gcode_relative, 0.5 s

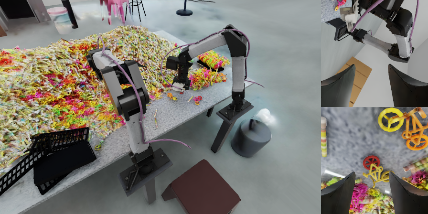R 301 -146 43, -5 6 -100, 79 61 0, 55. L 284 133 277, 5 -91 -40, 43 -34 83, 54. Camera -263 416 686, 57 -40 -72, -57 -82 0

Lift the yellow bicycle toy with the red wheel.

T1 G91 G1 X0.4 Y-0.6 Z-16.6 A-0.1 B0.3 C-0.5 S55.6
T2 G91 G1 X0.0 Y0.0 Z0.0 A0.0 B0.0 C0.0 S55.0
